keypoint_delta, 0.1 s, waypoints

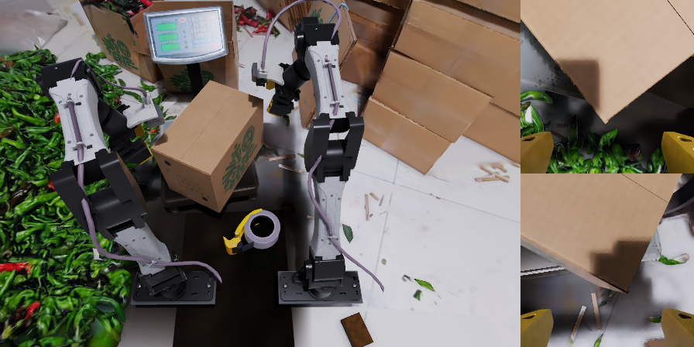R 27 607 639, -56 81 15, -2 -19 98, 70. L -288 605 479, 34 92 19, 43 2 -90, 70. Camera 934, 0 84 54, 100 0 0

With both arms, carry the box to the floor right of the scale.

R504506505499500492502503502 L498500498504499497499500504
